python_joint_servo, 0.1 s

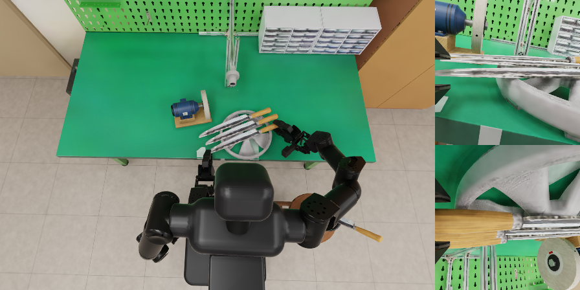R joints -50 -49 92 -54 28 -33 -27, 535 -243 59, 62 71 -33, 30 18 94, 46. L joints 27 20 -39 -111 -67 38 7, 361 119 44, 96 -8 -29, -30 -18 -94, 29. Camera -11 52 1283, 32 2 -95, 4 -100 -1
right.servo_j([-0.866, -0.858, 1.603, -0.950, 0.491, -0.584, -0.479])
right.gripper.move(0.046)
left.servo_j([0.474, 0.349, -0.676, -1.942, -1.175, 0.664, 0.130])
left.gripper.move(0.029)

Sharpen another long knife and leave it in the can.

right.servo_j([-0.867, -0.834, 1.603, -0.929, 0.489, -0.582, -0.476])
right.gripper.move(0.041)
left.servo_j([0.449, 0.340, -0.674, -1.921, -1.170, 0.658, 0.127])
left.gripper.move(0.026)
